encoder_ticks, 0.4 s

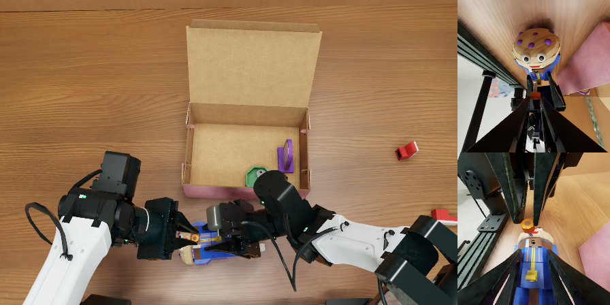R joints 46 93 27 27 -46 -24, 155 72 81, -12 89 -45, 99 9 -9, 36. L joints -10 67 40 -60 44 -95, 149 104 131, -8 -69 -72, 99 -11 0, 14. Camera 23 42 902, 35 -1 -94, -3 -100 0
2567,3109,2353,2352,1526,1770,36,1937,2811,2499,1370,2547,966,14

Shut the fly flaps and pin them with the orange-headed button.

2566,3115,2354,2344,1532,1770,31,1962,2845,2472,1401,2582,1016,0
